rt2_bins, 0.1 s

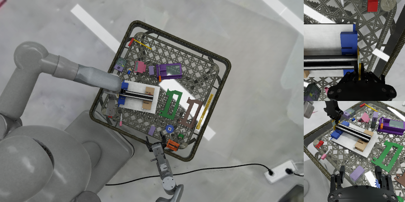R 389 -233 183, 39 76 -52, 89 -45 2, 64. L 421 73 74, 0 0 -100, -56 83 0, 3. Camera 414 -191 1491, 7 7 -99, 71 -70 0

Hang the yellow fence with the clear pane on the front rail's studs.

0 128 128 128 128 128 128 19 128 128 128 128 128 128 255
